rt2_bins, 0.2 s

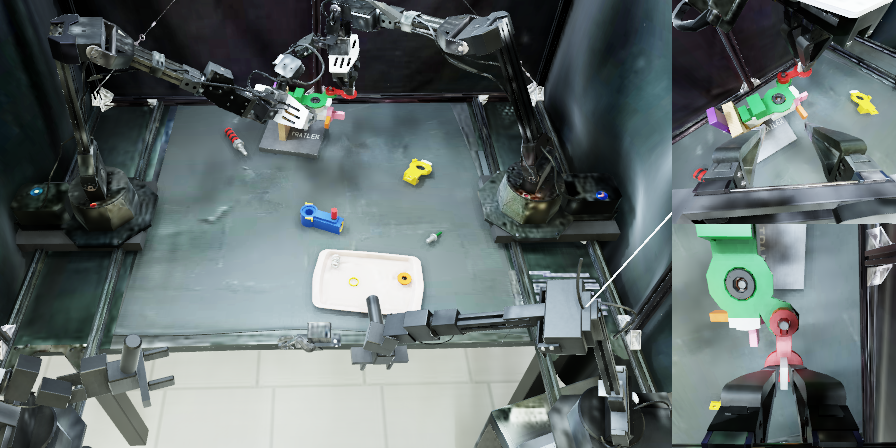R 281 -76 154, -2 -7 -100, 98 -21 0, 6. L 206 39 146, 63 -51 -58, -64 -77 -1, 59. Camera -883 -16 1017, 65 -2 -76, -2 -100 0

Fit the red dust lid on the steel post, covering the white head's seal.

0 128 128 128 128 128 128 255 127 128 119 123 126 134 0
